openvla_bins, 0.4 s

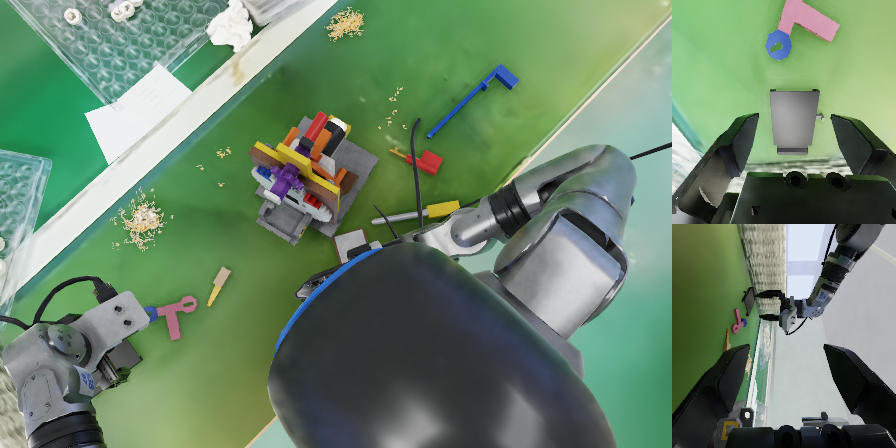R -35 86 631, -93 36 -4, -4 -20 -98, 70. L -304 169 695, 0 21 98, 61 77 -17, 70. Camera 765, 0 -19 -98

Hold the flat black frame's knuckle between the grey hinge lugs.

128 128 128 128 128 128 217 127 132 145 127 125 128 220
